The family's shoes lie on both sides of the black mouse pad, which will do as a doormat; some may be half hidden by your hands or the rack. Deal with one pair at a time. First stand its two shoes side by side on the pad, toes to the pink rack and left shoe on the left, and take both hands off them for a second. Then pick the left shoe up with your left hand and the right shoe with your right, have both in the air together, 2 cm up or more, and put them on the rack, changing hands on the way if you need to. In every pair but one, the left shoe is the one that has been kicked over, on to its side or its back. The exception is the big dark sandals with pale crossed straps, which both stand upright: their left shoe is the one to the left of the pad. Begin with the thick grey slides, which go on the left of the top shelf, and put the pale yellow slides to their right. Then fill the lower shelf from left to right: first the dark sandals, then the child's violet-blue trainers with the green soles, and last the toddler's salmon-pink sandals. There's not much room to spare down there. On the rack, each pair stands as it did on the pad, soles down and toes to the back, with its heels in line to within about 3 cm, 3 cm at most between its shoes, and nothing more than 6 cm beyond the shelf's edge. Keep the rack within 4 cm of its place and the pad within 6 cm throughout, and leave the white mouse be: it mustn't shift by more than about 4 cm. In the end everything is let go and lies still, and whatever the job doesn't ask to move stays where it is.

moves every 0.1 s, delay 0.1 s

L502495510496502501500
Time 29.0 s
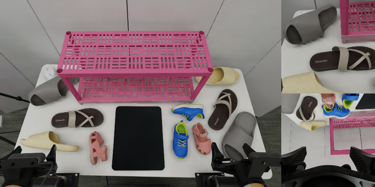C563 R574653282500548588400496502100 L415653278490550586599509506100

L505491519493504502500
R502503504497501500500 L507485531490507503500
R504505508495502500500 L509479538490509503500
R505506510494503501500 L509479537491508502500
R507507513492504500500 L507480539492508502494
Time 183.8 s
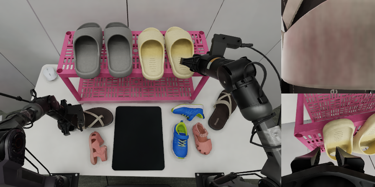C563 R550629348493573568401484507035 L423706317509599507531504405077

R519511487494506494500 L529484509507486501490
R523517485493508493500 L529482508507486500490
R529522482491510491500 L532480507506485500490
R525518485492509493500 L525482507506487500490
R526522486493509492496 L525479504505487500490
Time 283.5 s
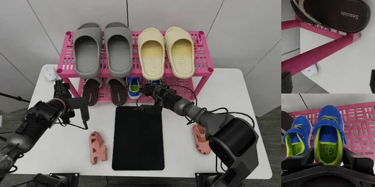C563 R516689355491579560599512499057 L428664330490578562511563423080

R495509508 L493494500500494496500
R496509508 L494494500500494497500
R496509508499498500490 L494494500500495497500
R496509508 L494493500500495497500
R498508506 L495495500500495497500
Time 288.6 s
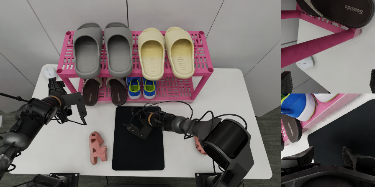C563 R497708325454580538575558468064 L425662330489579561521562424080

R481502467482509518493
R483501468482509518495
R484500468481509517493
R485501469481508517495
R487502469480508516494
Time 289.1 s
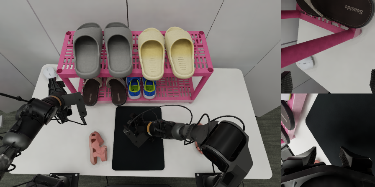C563 R489709312439575526554564445052 L425662330489579561521562424080

R488502470479508516495
R490502471478508515500
R491502471478508515500
R492501471478507514500
R494499471477507513500
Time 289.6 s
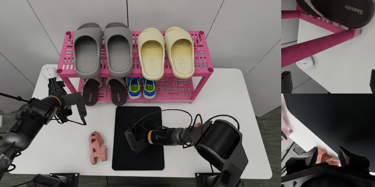C563 R485710299426566513535555424047 L425662330489579561521562424080

R495496473477506513500
R497493472477506513500
R498490472477505512500
R498488471476504512500
R495487472476503511500
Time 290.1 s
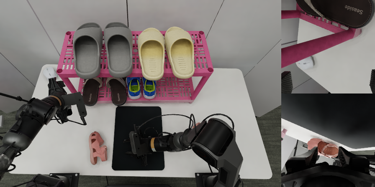C563 R483707288416554502519533408047 L425662330489579561521562424080

R494488472477503511500
R495491480484502508500
R491497487489502505500
R488501492493501503500
R486502495494501502500
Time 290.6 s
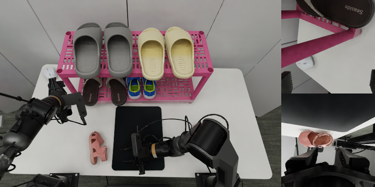C563 R480704279410544492514512402047 L425662330489579561521562424080

R485500498496502503500
R487499500497502503500
R488499500497502503500
R488499501497502503500
R488499501497502503500
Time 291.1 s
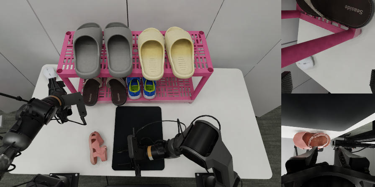C563 R476705276410542490514507401047 L425662330489579561521562424080

R489499501498502503500
R492499502499502502500
R495498503
R496498504
R497498504
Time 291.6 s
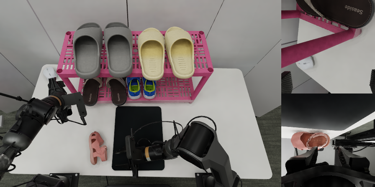C563 R474706276409541490513505401047 L425662330489579561521562424080

R497498503
R497498503
R497498503
R498499502
hold
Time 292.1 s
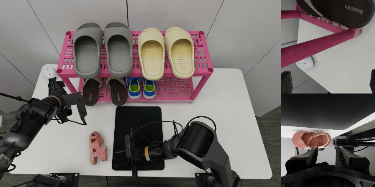C563 R473705276409540491512506401047 L425662330489579561521562424080

hold
hold
hold
R494508500499499501500
R487515501499499502500
R482516500498499503500
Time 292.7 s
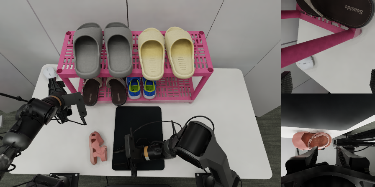C563 R471708277408539491512504401047 L425662330489579561521562424080

R481514499499499503500
R481509498499499503500
R482506498499499503500
R487503498
R489503498
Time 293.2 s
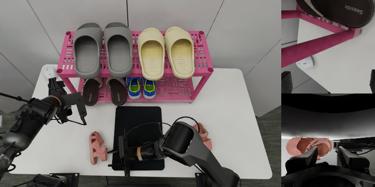C563 R464712276407535489513503401047 L425662330489579561521562424080

R490503498499500501500
R490503498
R494502499
R494502499
R493503499
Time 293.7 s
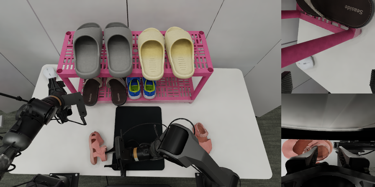C563 R460713276407534489513503401047 L425662330489579561521562424080

R493504499
R495504499
R497505500
R498505500
R500505500
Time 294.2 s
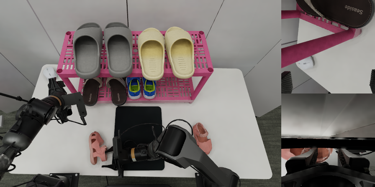C563 R458713275406532488513503401047 L425662330489579561521562424080

R501504500
R501504500
R501504500500500499460
R501505500500500498460
R501504500500500499469
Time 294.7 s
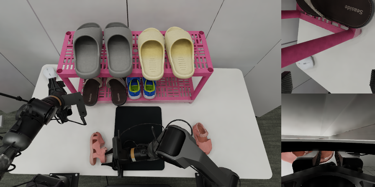C563 R458713276406533489513503401021 L425662330489579561521562424080

R501502500500500499488
R500501500500500500491
R500501501500500500492
R501501501500500500492
R501501500
R500500500
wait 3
R500487500
R500474500501500500493
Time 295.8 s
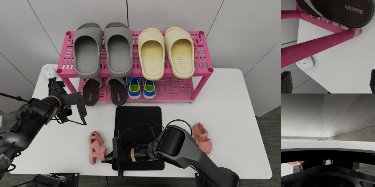C563 R458714275407534489513502401007 L425662330489579561521562424080

R505471504506502494493
R509471507511503490493
R514479511515504486493
R516484512516505484493
R518487514516506482493
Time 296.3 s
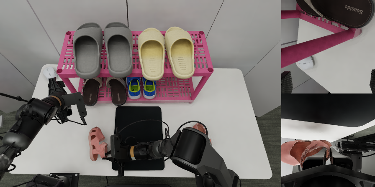C563 R461706279412547496510512401007 L425662330489579561521562424080

R519488515515506481493
R520489516514506480493
R520489517513507480493
R518487518510507479494
R518486518508507479494
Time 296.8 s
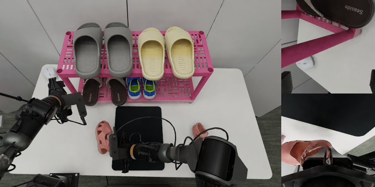C563 R469704285430570514508527404007 L425662330489579561521562424080

R518487518505507479494
R519488517504507478494
R519489515500507478494
R520490514498507478494
R520492514495507478494
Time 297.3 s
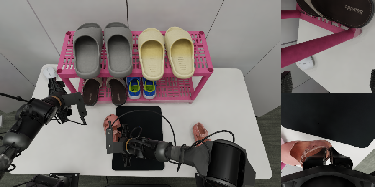C563 R477702292459588524508529405006 L425662330489579561521562424080

R520495513493507478494
R522499514491508478494
R521500512490507480494
R516500509492505485494
R513499507492504488494
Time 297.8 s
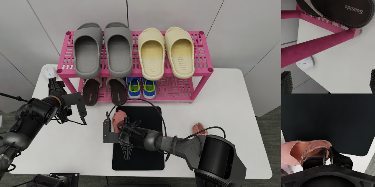C563 R484700297488598516505517402007 L425662330489579561521562424080

R511499506492504490494
R511498506493503491494
R510498504494503492494
R509499504494502492494
R509499505493503492494
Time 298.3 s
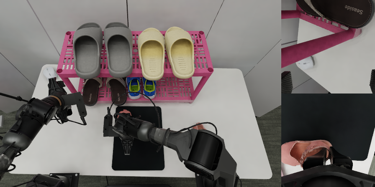C563 R487701300503600507502507400006 L425662330489579561521562424080

R509498505492503492494
R507497503494502495494
R505497501497501498494
R503497500
R502497500
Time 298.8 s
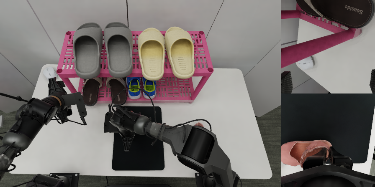C563 R489701301510600500499500400006 L425662330489579561521562424080

R502497501
R502497500
R502497500
R502497500
R501497500
R501498500
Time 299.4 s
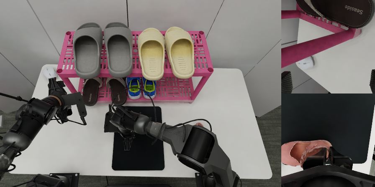C563 R489701301510600500499500400006 L425662330489579561521562424080

R500498500
hold
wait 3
R500507500500500498494
R499513500500500496494
R498516500500500496494
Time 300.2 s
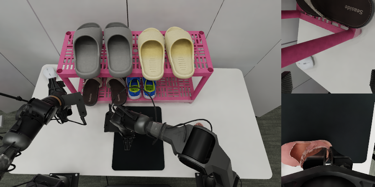C563 R490701301510600500499500400006 L425662330489579561521562424080

R497517500500500496494
R497515501500500497494
R497513501501500497494
R497510501
R497507501
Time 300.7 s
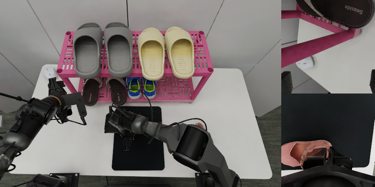C563 R490706301514599498499498400006 L425662330489579561521562424080

R497505501
R497504501
R497504501
R498503500
R499502500501500500530
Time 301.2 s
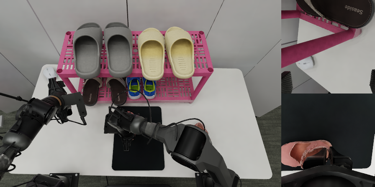C563 R489707301514599499499499400006 L425662330489579561521562424080

R499502500500500500530
R500502500500500500520
R500501501
hold
hold
